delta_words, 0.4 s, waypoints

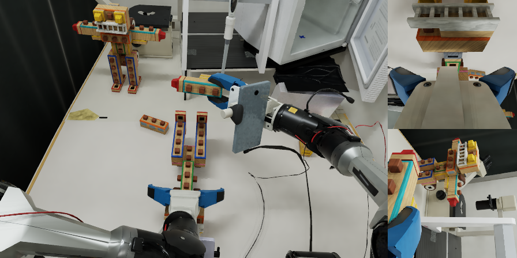R 64 426 516, -75 18 64, 2 -96 29, 29. L 10 604 326, 5 73 68, -100 2 5, 53. Camera 705, 4 75 66, 100 -5 0

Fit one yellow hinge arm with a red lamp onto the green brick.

R right 0 tipaway 0 close 29 L down 30 away 12 tipnear 2 open 1
